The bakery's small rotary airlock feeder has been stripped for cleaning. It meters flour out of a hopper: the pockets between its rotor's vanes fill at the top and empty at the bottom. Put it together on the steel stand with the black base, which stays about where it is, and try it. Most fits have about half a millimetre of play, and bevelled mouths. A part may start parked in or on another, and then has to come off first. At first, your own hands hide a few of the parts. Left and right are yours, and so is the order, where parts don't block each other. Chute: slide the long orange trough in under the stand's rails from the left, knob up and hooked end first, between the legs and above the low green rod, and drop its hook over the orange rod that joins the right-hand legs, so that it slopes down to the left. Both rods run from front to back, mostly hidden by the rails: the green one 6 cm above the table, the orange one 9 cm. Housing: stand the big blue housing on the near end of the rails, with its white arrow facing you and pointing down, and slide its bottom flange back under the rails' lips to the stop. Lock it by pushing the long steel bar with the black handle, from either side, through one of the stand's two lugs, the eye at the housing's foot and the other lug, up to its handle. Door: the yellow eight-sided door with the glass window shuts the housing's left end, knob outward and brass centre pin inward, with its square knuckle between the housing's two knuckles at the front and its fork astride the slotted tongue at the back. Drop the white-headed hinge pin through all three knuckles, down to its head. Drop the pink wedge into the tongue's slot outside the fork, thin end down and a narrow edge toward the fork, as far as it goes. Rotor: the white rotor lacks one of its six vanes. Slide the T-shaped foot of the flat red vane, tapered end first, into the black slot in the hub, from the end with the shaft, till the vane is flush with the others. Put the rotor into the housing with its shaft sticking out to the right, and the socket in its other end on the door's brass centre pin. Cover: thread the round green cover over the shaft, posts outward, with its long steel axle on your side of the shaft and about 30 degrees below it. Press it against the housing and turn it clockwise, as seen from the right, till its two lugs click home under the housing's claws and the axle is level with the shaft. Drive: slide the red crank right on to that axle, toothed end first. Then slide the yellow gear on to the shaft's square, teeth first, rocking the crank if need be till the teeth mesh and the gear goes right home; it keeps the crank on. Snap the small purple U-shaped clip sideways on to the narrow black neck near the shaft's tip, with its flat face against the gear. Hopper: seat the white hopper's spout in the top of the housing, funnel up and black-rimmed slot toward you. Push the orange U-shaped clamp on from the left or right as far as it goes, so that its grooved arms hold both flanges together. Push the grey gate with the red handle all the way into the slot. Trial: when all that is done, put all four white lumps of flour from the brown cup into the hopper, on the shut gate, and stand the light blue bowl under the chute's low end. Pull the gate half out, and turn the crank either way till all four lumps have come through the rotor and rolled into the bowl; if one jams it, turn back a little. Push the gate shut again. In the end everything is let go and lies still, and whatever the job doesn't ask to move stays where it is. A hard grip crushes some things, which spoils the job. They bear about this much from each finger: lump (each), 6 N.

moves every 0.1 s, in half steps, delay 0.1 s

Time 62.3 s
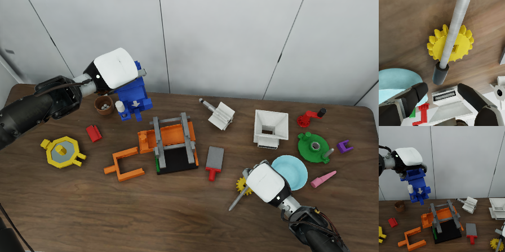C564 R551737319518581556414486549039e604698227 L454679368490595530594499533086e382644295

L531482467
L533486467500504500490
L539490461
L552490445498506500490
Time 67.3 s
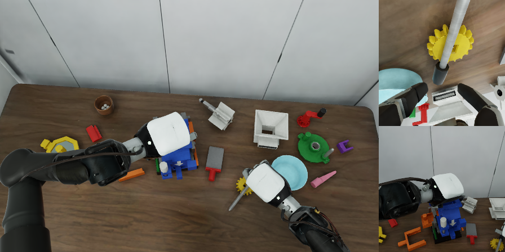C564 R551737319518581556414486549039e604698227 L486688328494596526598501520086e400675303

L499500510
L499498512
L501500506
hold
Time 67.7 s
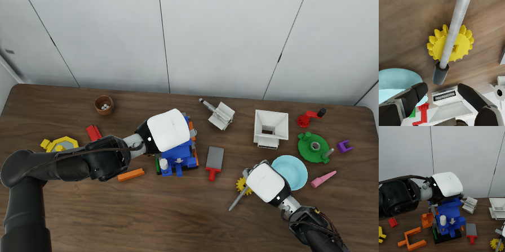C564 R551737319518581556414486549039e604698227 L486688330494597525598501520086e400676303

hold
hold
hold
L502498498500500500515
L502498500500500500515
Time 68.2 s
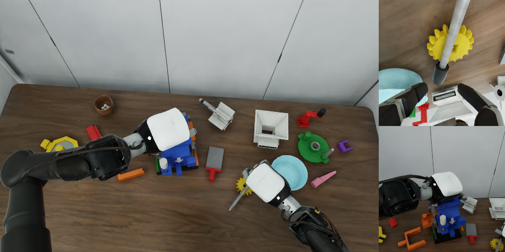C564 R551737319518581556414486549039e604698227 L486689331494597525598501520086e400676303

L502500500500500500511
hold
L496510498
L496508498
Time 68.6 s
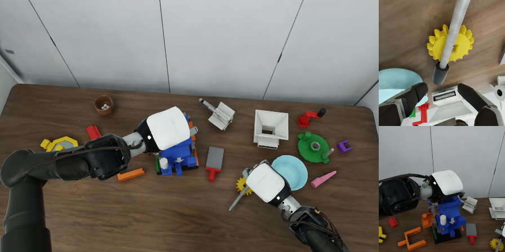C564 R551737319518581556414486549039e604698227 L486687331495596526598499520090e400676303

L498506498
L497484494
L497460490
L499440488
L497432492
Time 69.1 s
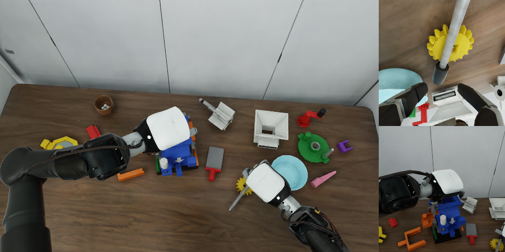C564 R551737319518581556414486549039e604698227 L486684329494597525598501520090e401673304

L498456496
L500478500
L500496498
hold
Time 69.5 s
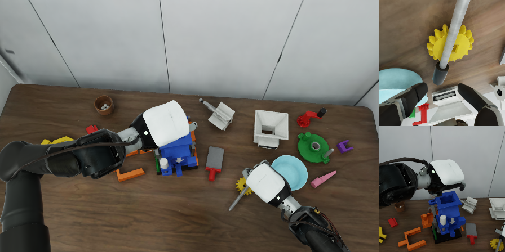C564 R551737319518581556414486549039e604698227 L486676329495596527598500520090e401668305

hold
R486486495508492495468 L468502499495494490500
R471474490515484491468 L440500497494488480500
R467474489515482493489 L434502502496486480500
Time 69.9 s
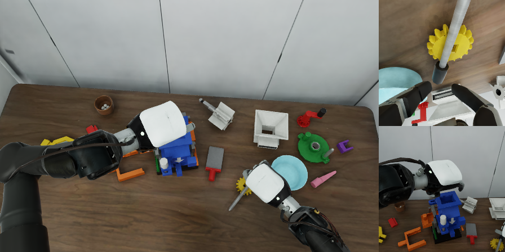C564 R550736319519579559412486546018e604698227 L483676328498597525597496522090e398669304

R461476495516482495500 L432510504496488480500
R458476502518482494500 L428512508496486476500
R458476504518482496500 L433514510496486478500
R444474499516482501500 L437516509496488478500e453568440
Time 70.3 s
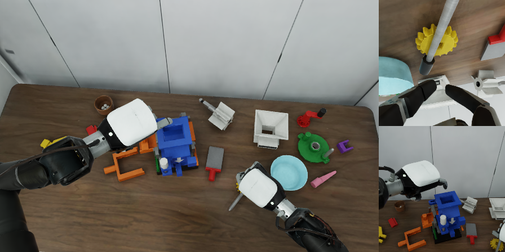C564 R544731318516570569407487535011e603698227 L470676329511596524594482531090e385677294

R431472494516480505500 L440516507496488476500e463578437
R429472490515478507500 L446518507496488476500
R429474486512478505500 L450518506498490476500
R428474484512478503500 L450518506498490478500
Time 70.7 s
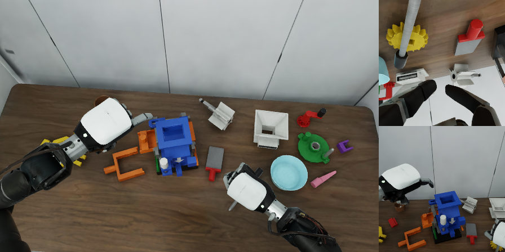C564 R532727317505563578404482521011e601701230 L460678331525594524587468538090e377688283

R422472479512478505500 L449520508498488478500e489568437
R422474477512478503500 L449522510500486478500e499572436
R422476475514476501500 L449522510500486476500
R422476475514476501500 L445522511500486478500
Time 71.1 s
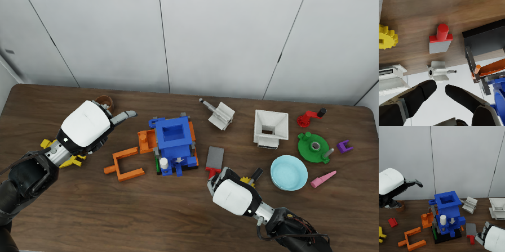C564 R519722313494556582402480506011e598704234 L451680333537589527578454543090e374699272

R422480477516478499500 L439524509502484478500
R420484477520480496500e477516538 L434526508502482478500e502554424
R424486476518482496500e477514538 L438530505500484482500e506550429
R429492486520486494500 L434528504504482482500
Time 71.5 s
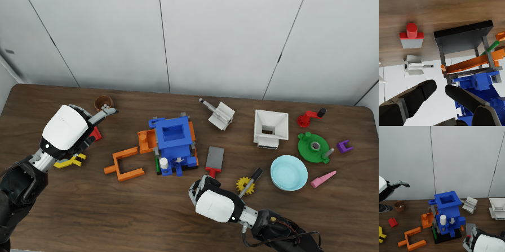C564 R505720309484547587402484490011e594708239 L440683334547582534565442549090e372707259

R429498496524490494500 L426526502506478481500
R434502498522494494500 L428530498505480484500
R460502497510498497500 L429530494505480486500
R484500499 L433528490507480487500
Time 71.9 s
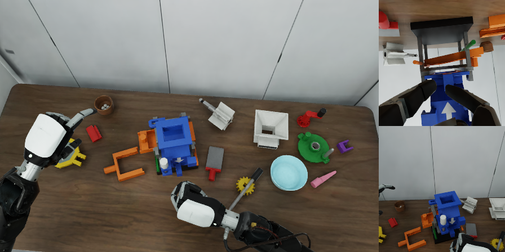C564 R493719307480535592402490483011e588713244 L427686335552574544551432553090e373714246

Re503492512 L441526489507484489500
Re507490511 L453522490503488492500
L461518491503488494500
L469512491507490493500
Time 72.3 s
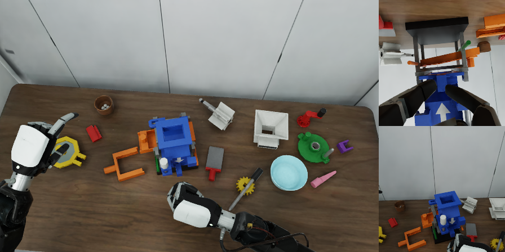C564 R491719307480534592402490482011e587713246 L417689333552568553540427555090e375718236

L475512490505492494500
L479512494503494494500
L483508493504494496500
L483506493504494496500
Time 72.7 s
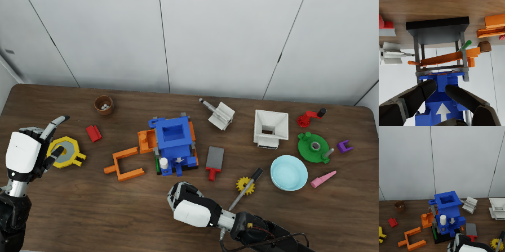C564 R492719308480534592402491483011e587713246 L413690332552563558534423554090e377720231

L483506493504496496500
L483506493506496496500
L490506497
L494506499e493494491
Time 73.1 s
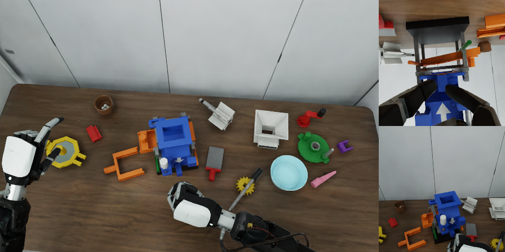C564 R492719308480534592402491483011e587713246 L410691331552560561530420552090e379722228

L498504498e489492493
L500506498
L500504500
hold
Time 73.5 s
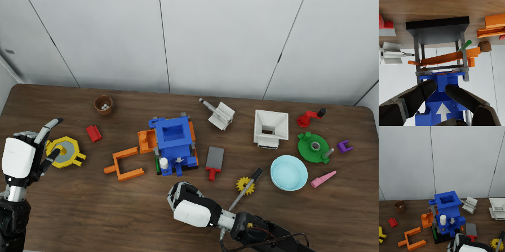C564 R492719308480534592402491483011e587713246 L410691331552559562530420552090e378721227

hold
R497500514
R492500529
R491500535
R489496531
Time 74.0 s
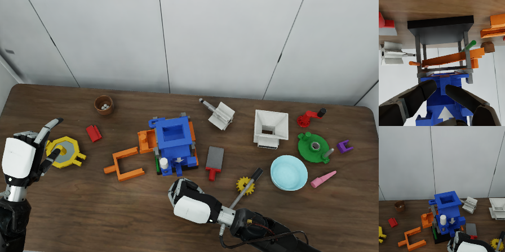C564 R492720311482534592402492484011e586712248 L410691331552559561530420552090e378721227

R488496529
R488498529
R491498531
R493500531
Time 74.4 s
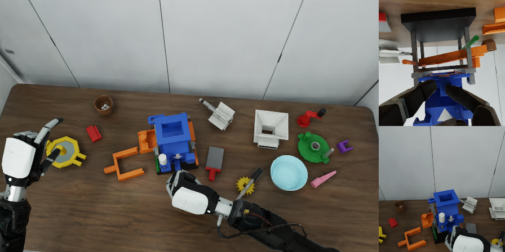C564 R490719317481534592402491483011e584712253 L410691331552559561530420552090e378721227

R493500531
R493500531e490490529
R491498531e490490529
R491498533
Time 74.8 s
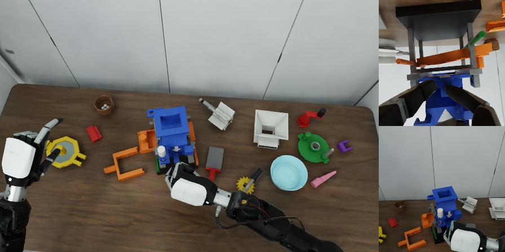C564 R490720322481534592402491483011e583711257 L410691331552559561530420552090e378721227

R490498529
R492498525
R494498521
R495498512
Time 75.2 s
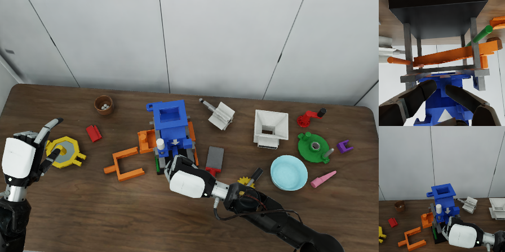C564 R489720327481534592402492483011e581710261 L410691331552559561530420552090e378721227

R495498510
R493498513
R493500513
R493500511
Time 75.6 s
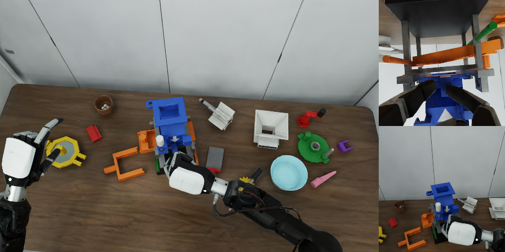C564 R488720330481534592402492483011e580709262 L410691331552559561530420552090e378721227

R495500510
R495498508
R495498506
R495498506
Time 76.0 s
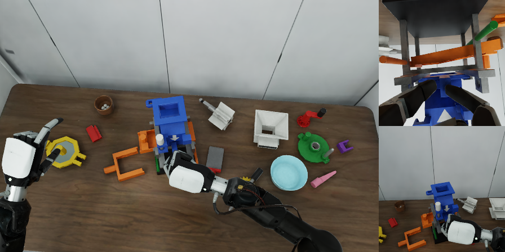C564 R488720330480534592402492482011e580709263 L410691331552559561530420552090e378721227

R495498506
R495498506
R497498508
R497498508
R495498506
R497498506
R497498506
R497498506
R497498508
R497498506
R498498496
R499498486
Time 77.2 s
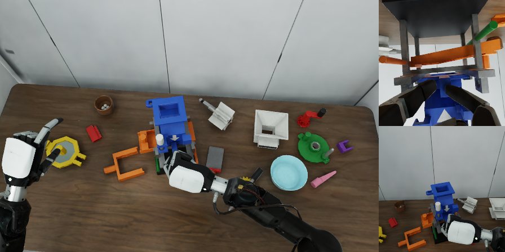C564 R488720330480534592402492482010e580709263 L410691331552559562530420552090e378721227

R500498480
R498498482
R501502486
R503502486
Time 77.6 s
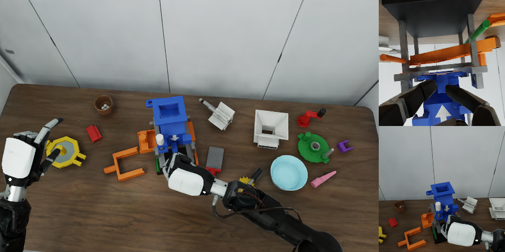C564 R487719328480534592402490482010e580710261 L410691331552559562530420552090e378721227

R503502484
R503500484
R503500484
R501502488
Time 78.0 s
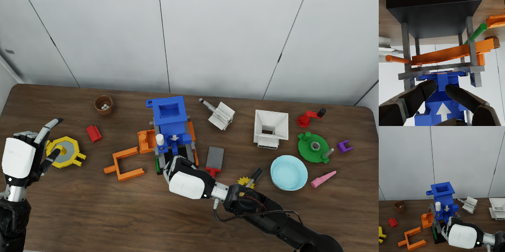C564 R488719325480534592402490483010e581710260 L410691331552559562530420552090e378721227

R501502494
hold
hold
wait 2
R523486488497504508528
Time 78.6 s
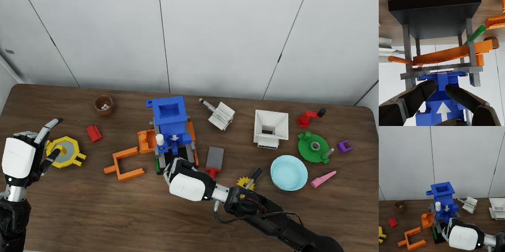C564 R488719324480534592402490483010e582710258 L410691331552559562530420552090e378721227

R546470476491510517528
R563474485482518520514
R568486496475522518500
R568502500471520514500
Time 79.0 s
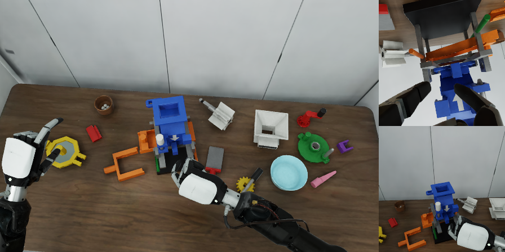C564 R497715322484540590403479492030e587709252 L410691331552559562530420552090e378721227

R570512500469518513500
R572520498469518509500
R574524496468518507500
R552518496480510504500
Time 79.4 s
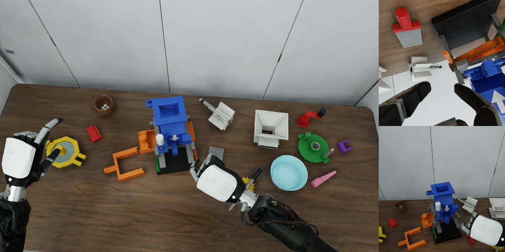C564 R510717322491558581405471510030e594706246 L410691331552559562530420552090e378721227

R552516494480510504500
R561520489474512506500
R557518489478510504500
R559518487478510504500
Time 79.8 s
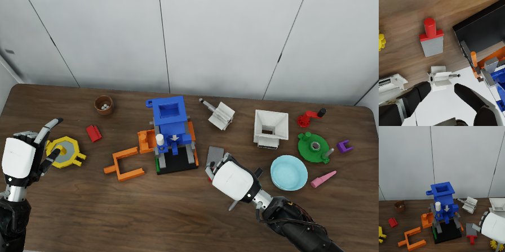C564 R521720320494569572407469522030e599701240 L410691331552559562530420552090e378721227

R565520484474510506500
R561518489478510504500
R563518491478512504500
R565518486473514508500
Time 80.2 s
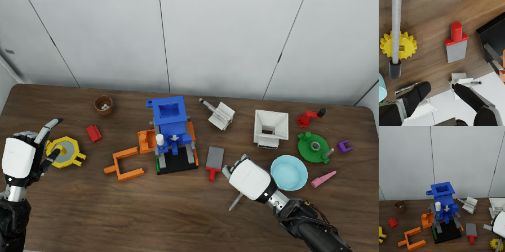C564 R532724318496580560410470533030e604695235 L410691331552559562530420552090e378721227

R555516491480510506500
R550520498482512506500
R544524500481514510500
R544524502483514509500
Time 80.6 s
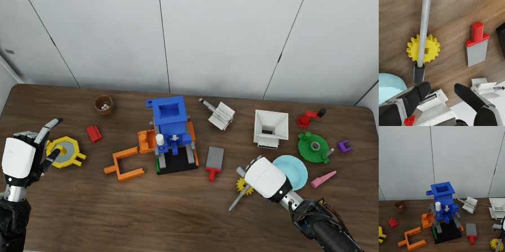C564 R543727317496588548415472545030e607690232 L410691331552559562530420552091e378721227

R528514502488508505500
R516512503492506505500
R512516505493506507500
R512518505491506507500
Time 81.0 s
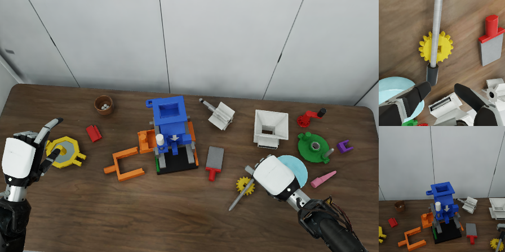C564 R549731317496591541420473553030e608689230 L410691331552559562530420552091e378721227

R510516505493506507500
R504512504495504506500
R504512504495504506500
R504512504494504504500
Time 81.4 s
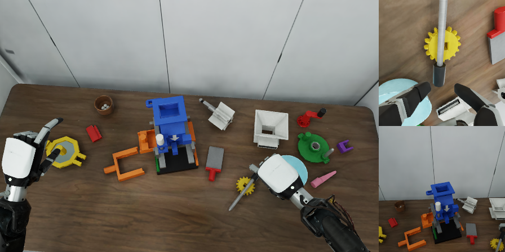C564 R552734318496593537423474558030e608690231 L410691331552559562530420552091e378721227

R502512504494504504500e501496508
R500508502496502504500e501494508
R498504502
R498498504
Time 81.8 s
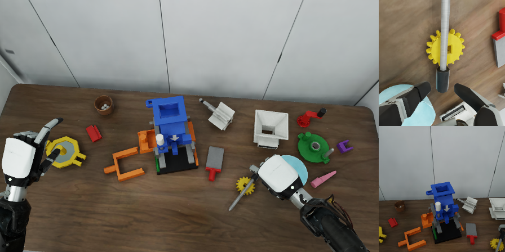C564 R552737318495594533424474560030e607690231 L410691331552559562530420552091e378721227

R500496504
R500496504
R498496502
R498496502
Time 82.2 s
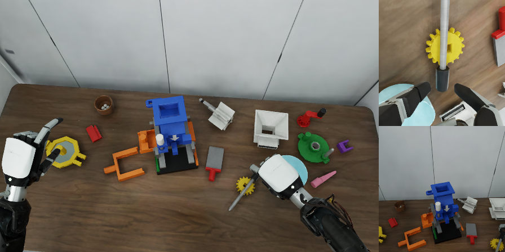C564 R552736318494594534424474560031e607690231 L410691331552559562530420552091e378721227

hold
hold
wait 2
R498514504498502502500
R499526510
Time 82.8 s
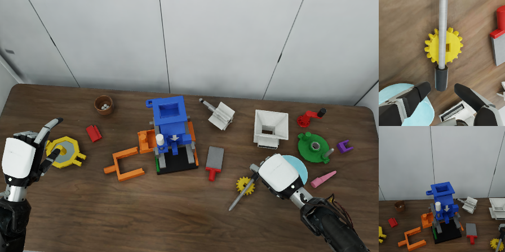C564 R552736319494594534425473560031e607690232 L410691331552559562530420552091e378721227

R499534512496502502500
R495536512
R495528508
R495522506
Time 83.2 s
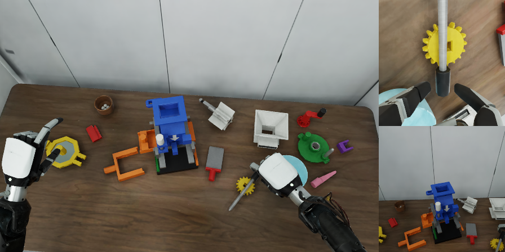C564 R553741321493594532427473562031e606693233 L410691331552559562530420552091e378721227

R494518504
R494518504
R494512503500500500465
R496506500500500500465
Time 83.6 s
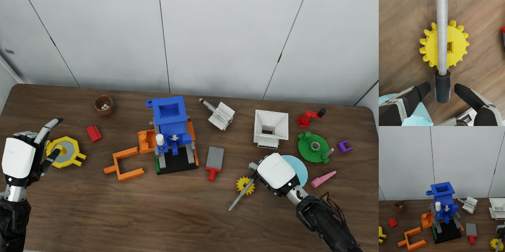C564 R553744322493594532427473563025e604695235 L410691331552559562530420552091e378721227

R496504498500500500485e503494506
R498504498500498500485e503494506
R498504496500498498485
R500490498
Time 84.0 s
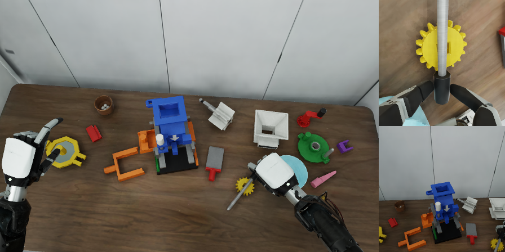C564 R551745323492594533427472562020e604695235 L410691331552559562530420552091e378721227

R500476498
R502466500
R502462502
R502460504
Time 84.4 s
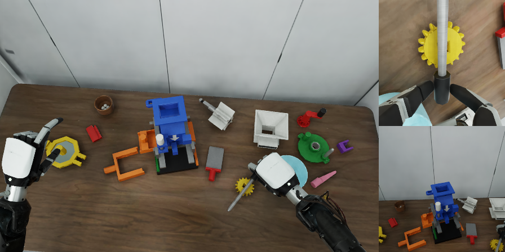C564 R551741322493595532426473562020e605693235 L410691331552559562530420552091e378721227

R500460502
R500474502
R500488502
hold
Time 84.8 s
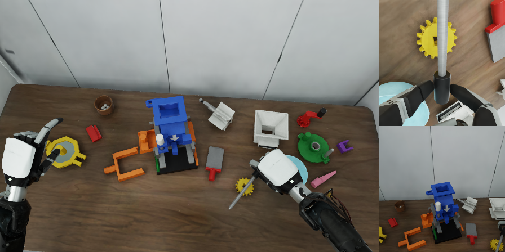C564 R551736322493594533426473562020e607690235 L410691331552559562530420552091e378721227

hold
hold
hold
hold
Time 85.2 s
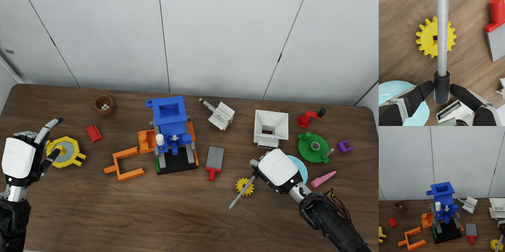C564 R552735322493594533426473562020e607690235 L410691331552559562530420552091e378721227

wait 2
R482496524505506492490
R464490547510512481490
R453486542513508485490
R452472546513510493490
R465470557511520491490
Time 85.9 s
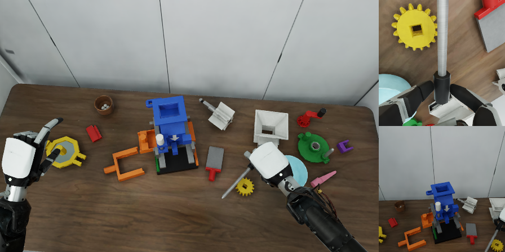C564 R548734329506593537429477567020e603694241 L410691331552559562530420552091e378721227

R470472551509518493490
R470462547510520499490e449558532
R480458548510530499490e437568533
R483458542507536507490
